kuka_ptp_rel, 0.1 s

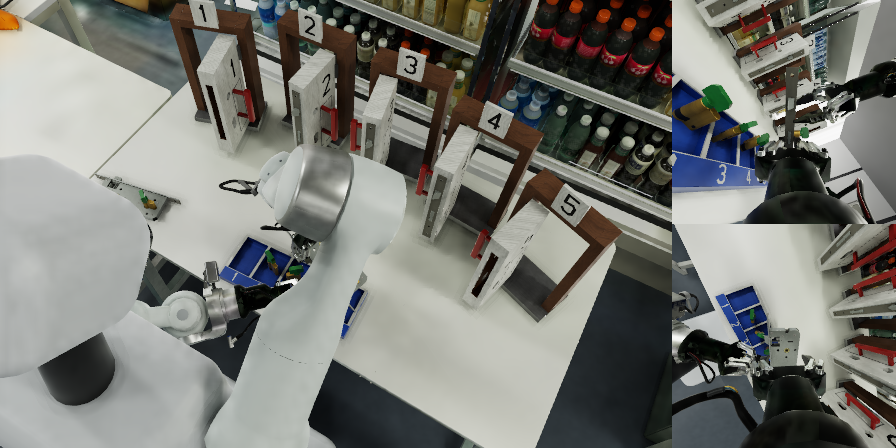R joints -108 -91 62 103 120 -40 -4, 448 -51 146, 17 -11 -98, 92 -33 20, 78. L joints 67 -58 17 -109 -84 -8 6, 404 -81 108, 71 -71 -2, -27 -30 92, 20. Camera -13 -343 1179, 44 25 -86, 50 -87 0

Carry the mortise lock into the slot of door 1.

R: PTP_REL {A1 -0.07, A2 0.06, A3 -0.03, A4 -0.23, A5 0.01, A6 -0.06, A7 -0.40}
R: GRIP(83.5)
L: PTP_REL {A1 0.05, A2 0.02, A3 -0.01, A4 0.02, A5 0.01, A6 -0.07, A7 0.16}
L: GRIP(0.0)
